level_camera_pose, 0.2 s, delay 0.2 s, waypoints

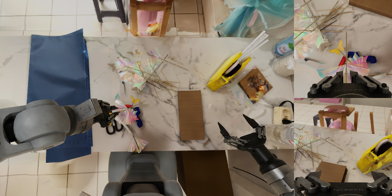R 333 529 5, -24 58 78, 96 2 28, 102. L -99 578 37, 37 91 17, 41 0 -91, 15. Camera 720, 3 99 15, 100 -3 0
R583632251476558578596502528102 L475644259537591517541500409015

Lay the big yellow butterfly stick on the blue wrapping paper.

L493653267537591517541500409014
